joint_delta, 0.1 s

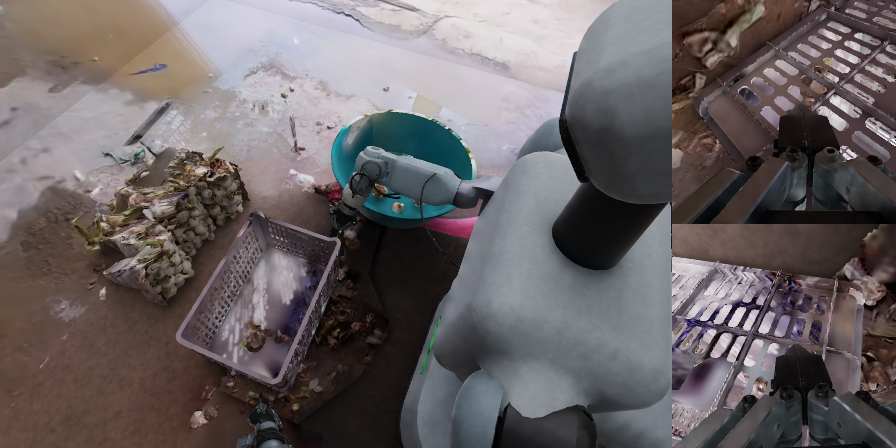R joints -60 68 29 82 142 -18 74, 428 -194 132, 19 55 -81, -95 -10 -29, 0. L joints 83 -57 -34 -86 -131 32 -30, 390 292 112, 56 -46 -69, 75 -9 66, 0. Camera 168 295 1145, 23 -47 -85, -90 -44 0

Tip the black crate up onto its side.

R533484454450523521480500 L472504523540455492495500
